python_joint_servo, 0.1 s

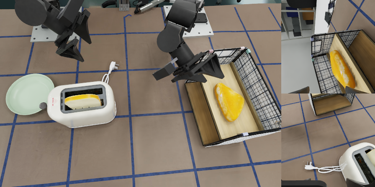R joints 20 116 121 -66 -36 -44, 405 -145 245, 16 68 -71, 97 -26 -3, 74. L joints -29 132 129 -44 -59 50, 531 266 261, 72 57 -38, -33 -20 -92, 74. Camera 778 -5 702, -41 8 -91, 6 100 6
right.servo_j([0.356, 2.030, 2.113, -1.153, -0.624, -0.776])
right.gripper.move(0.074)
left.servo_j([-0.507, 2.312, 2.254, -0.766, -1.024, 0.872])
left.gripper.move(0.074)

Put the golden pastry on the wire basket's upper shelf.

left.servo_j([-0.515, 2.322, 2.285, -0.780, -1.036, 0.856])
